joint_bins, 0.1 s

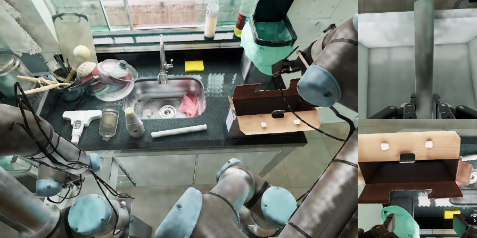R joints 45 -128 110 -94 -70 -41, 369 -351 419, 48 1 -88, 0 100 1, 88. L joints 109 -73 155 -162 -86 22, 165 518 -100, -19 1 -98, 5 100 0, 27. Camera -101 5 917, 53 0 -85, -3 -100 -2

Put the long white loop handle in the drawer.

128 128 128 128 128 128 255 126 132 127 125 127 124 0
